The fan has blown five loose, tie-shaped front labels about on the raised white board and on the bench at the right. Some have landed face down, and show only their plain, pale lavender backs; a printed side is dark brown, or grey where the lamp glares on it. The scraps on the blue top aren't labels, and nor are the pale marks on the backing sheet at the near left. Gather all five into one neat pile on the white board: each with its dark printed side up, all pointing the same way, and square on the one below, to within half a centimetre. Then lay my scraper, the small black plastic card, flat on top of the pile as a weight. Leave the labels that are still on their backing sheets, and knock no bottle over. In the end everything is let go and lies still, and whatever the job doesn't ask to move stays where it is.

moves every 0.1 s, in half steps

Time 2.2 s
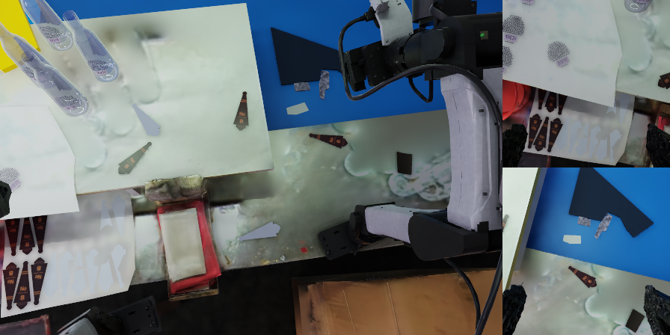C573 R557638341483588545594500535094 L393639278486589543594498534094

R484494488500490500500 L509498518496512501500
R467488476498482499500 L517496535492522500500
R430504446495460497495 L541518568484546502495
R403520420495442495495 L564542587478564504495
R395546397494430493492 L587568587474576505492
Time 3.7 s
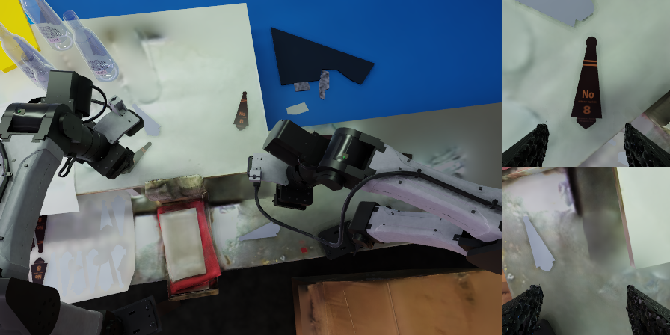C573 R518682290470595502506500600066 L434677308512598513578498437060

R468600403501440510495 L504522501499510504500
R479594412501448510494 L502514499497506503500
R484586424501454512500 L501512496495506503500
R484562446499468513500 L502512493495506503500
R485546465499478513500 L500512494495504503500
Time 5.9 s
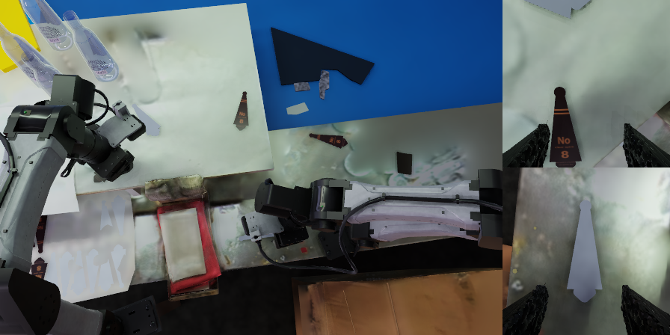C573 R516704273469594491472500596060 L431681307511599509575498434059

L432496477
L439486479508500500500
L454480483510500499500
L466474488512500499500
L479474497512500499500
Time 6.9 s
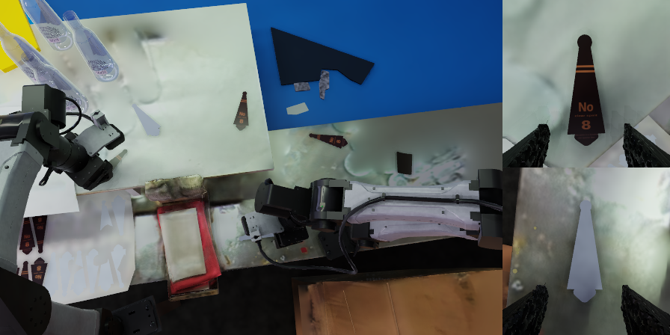C573 R516704273469594491472500596060 L421683303510599508575498434059

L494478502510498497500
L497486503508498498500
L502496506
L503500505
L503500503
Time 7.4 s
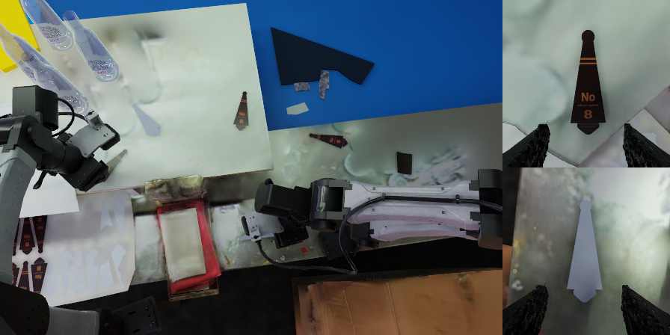C573 R516704273469594491472500596060 L420680302510599511575499434059

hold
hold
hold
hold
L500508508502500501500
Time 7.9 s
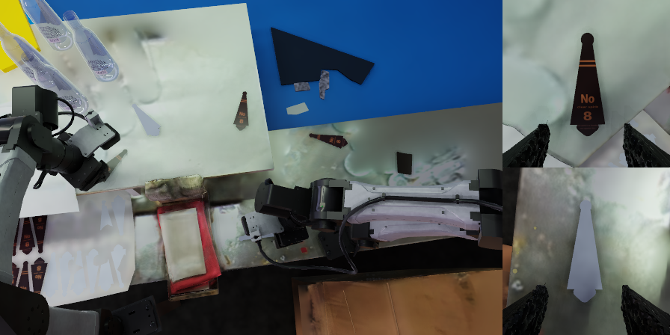C573 R516704273469594491472500596060 L420680303511599512575499434059

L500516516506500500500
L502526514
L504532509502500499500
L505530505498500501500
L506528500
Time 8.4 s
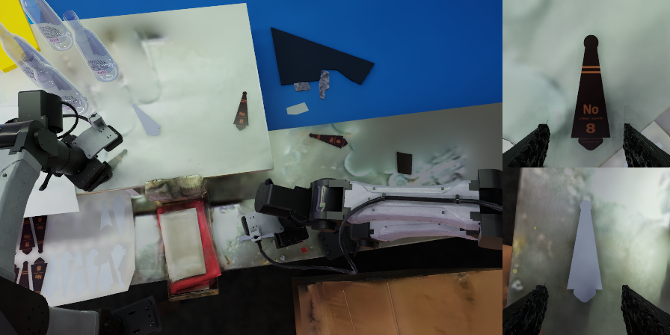C573 R516704273469594491472500596060 L420685303511599513575500434059

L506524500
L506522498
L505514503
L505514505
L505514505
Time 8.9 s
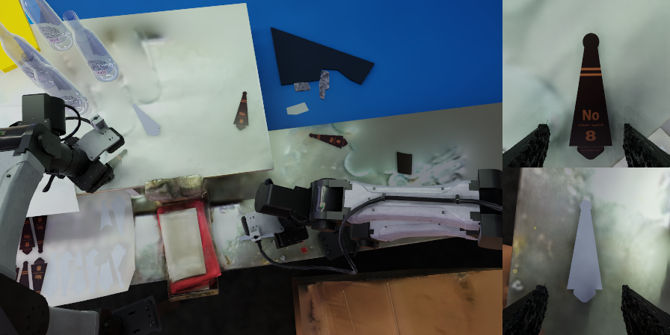C573 R516704273469594491472500596060 L420687303511598513575500434059

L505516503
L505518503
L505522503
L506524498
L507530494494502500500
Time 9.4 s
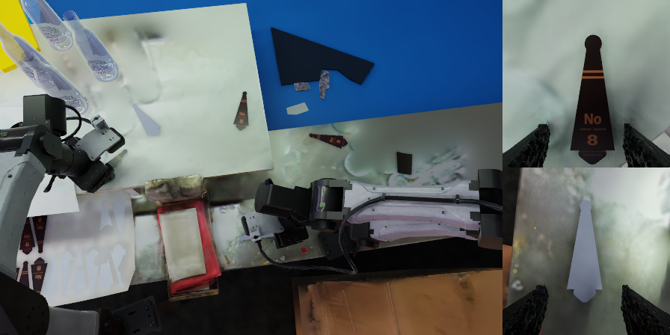C573 R516704273469594491472500596060 L420688304511598514575501434059

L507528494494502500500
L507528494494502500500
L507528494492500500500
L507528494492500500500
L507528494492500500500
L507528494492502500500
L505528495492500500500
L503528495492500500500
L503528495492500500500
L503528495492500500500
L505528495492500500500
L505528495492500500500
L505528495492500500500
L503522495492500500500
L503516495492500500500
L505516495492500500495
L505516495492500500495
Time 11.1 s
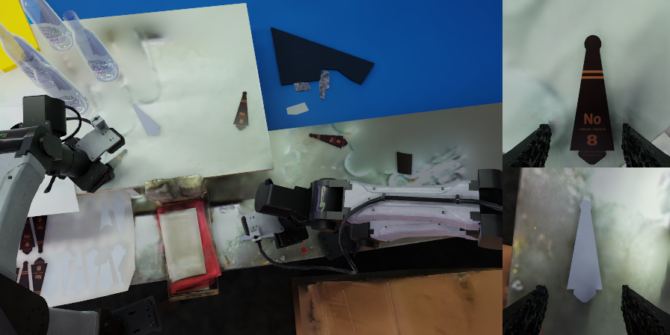C573 R516704273469594491472500596060 L421688304511598515575501434056

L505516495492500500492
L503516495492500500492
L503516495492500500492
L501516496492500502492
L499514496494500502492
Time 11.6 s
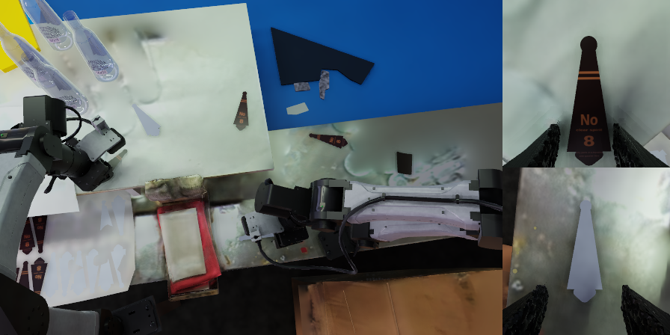C573 R516704273469594491472500596060 L421688303512598514575500434042

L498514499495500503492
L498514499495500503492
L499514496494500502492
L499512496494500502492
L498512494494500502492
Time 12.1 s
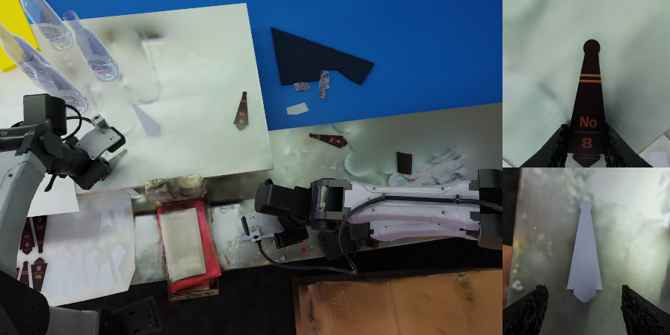C573 R516704273469594491472500596060 L421688304512598514575500434028

L498512494496500501492
L500512494496500501492
L500512494496500501492
L500512492496500501495
L500512492494500502495
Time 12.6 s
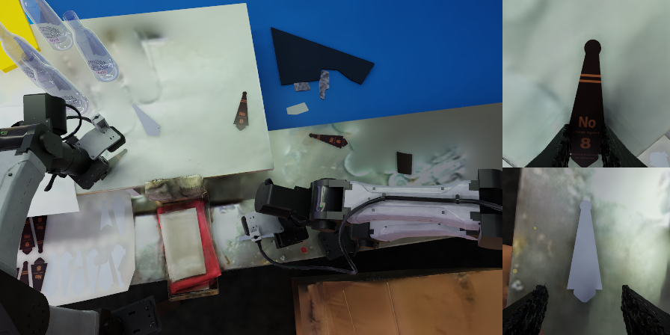C573 R516704273469594491472500596060 L421688304512598514575500434025

R496504501501500504500 L500498492494500502506
R492510500 L500484492
R492522500501502504500 L500460494
R498534499 L500438492
R504538499 L517422508499488502500
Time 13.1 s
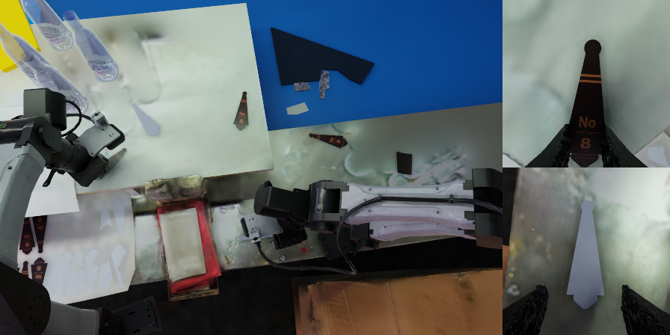C573 R516707272468594491471500596060 L421686305511599511576499435025

R502532499500506500500 L536410519499478502500
R496522501501506502500 L571416535497458503500
R495516503501506502500 L595428537492442502500
R497514503 L609442531492428502500
R499512504 L612450526493420504500
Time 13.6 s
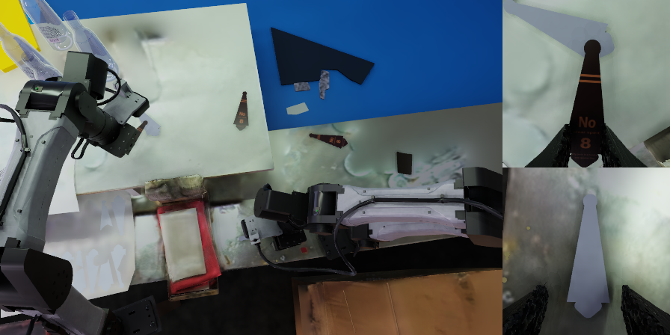C573 R516710272468594490472500596060 L440676316508599511588498453025

R499514504 L614458516497414505500
R499514504 L615462511501412504500
R499516504501504502500 L615470499505410503500
R499516504 L616474494507410502500
R503520503 L602482488509416502500
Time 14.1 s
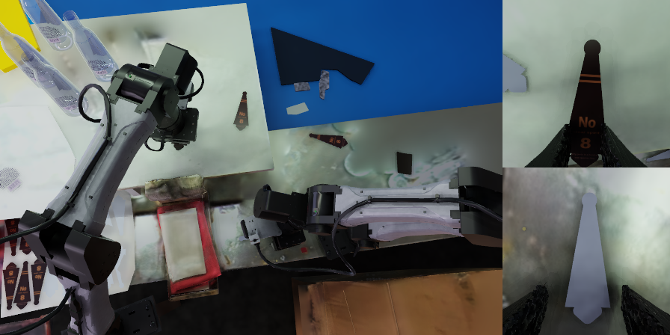C573 R516712272468594491472500596060 L469677320501599512600499495025

R505522503 L589488485511424501500
R505520503 L551492481509440502500
R503514503 L523490486509454502500
R507514502 L500488494511468501500
R509514502 L489494499509480502500
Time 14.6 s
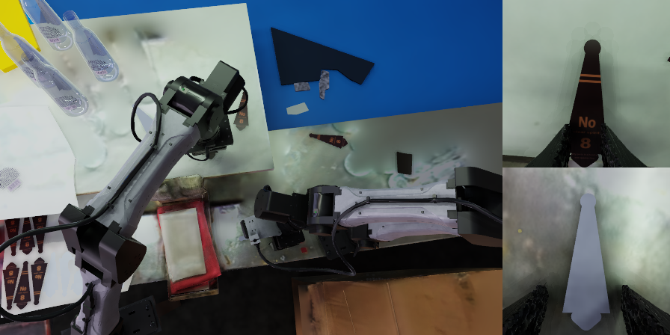C573 R515713272466594491472499596060 L480682316496599510597502523025

R509514502 L487494505510486499500
R509514502 L491484513514492496500
R511512501 L494478516515494496500
R513512501500502494500 L494474516517496495500
R513514503500502494500 L493472514515496496500
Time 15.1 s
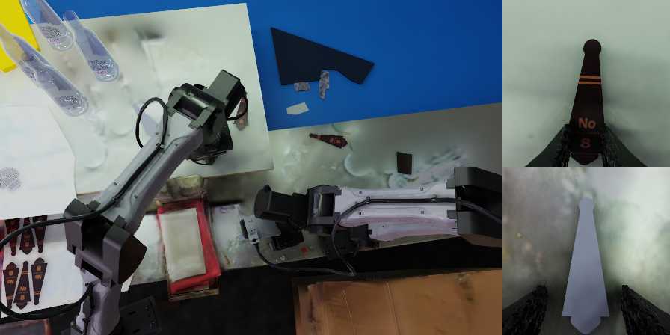C573 R514713272465593491473500596060 L480688315494599509596503526025

R513514503500502494500 L493472512515496496500
R513512503500502494500 L493476512514498496500
R513512503500502494500 L492480510514498498500
R515512502500502494500 L492482510512498499500
R513512503500502494500 L492482510512498499500
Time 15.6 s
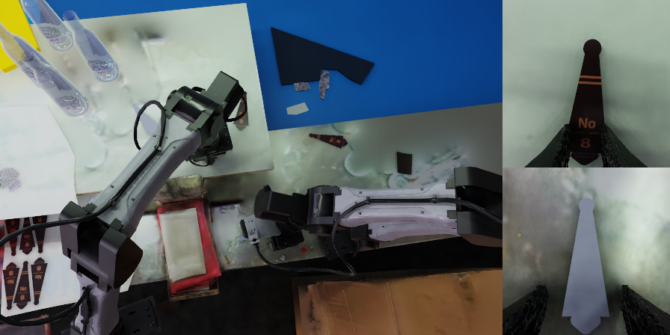C573 R514713272465593491473500596060 L480688315495599510596502526025

R513514503500502494500 L490482511510498499500
R515514502500502494500 L490482511510498499500
R515512502500502494500 L490482511510498499500
R515512502500502494500 L492482510510498499500
R515514502500502494500 L492482510510498499500
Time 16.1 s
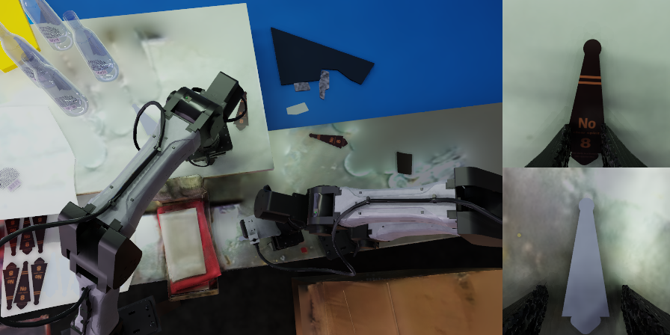C573 R514713272465593491473500596060 L480688315495599511596502526025

R513514503500502494500 L492482510510498499500
R513512503500502494500 L490482511510498499500
R515512502500502494500 L490482511508498500500
R513512503500502494500 L490482511508498500500
R515512502500502494500 L492482510508498500500
R515514502500502494500 L492482510508498500500
R515514502500502494500 L494482510508498500500
R515514502500502494500 L494484510508498500500
R515514502500502494500 L496484507508498500500
R515512502500502494500 L495484505506498500500
R515514502500502494500 L497484505506498500500
R515512502500502494500 L499484502
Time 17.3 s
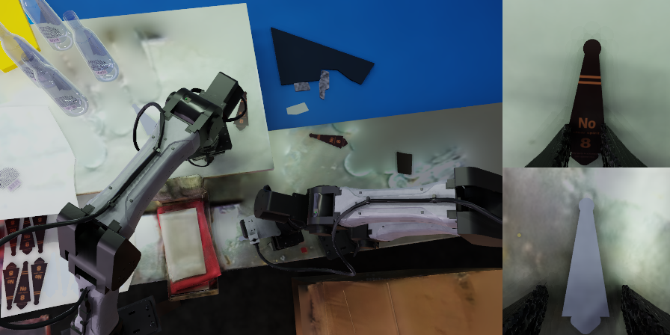C573 R514713272465593491473500596060 L479687317494599514596502527025

R513512503500502494500 L500486500
R513512503500502494500 L501486498
R513512503500502494500 L503486495
R515512502500502494500 L503488495
R513512503500502494500 L503490497
